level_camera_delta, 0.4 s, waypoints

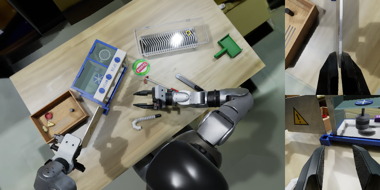R -23 752 103, -100 9 1, 2 16 99, 35. L -211 704 -61, 17 91 39, 91 0 -41, 3. Camera 835, 0 99 16, 100 0 0

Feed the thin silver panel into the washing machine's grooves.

R500500500500500500501 L504504506501501499497
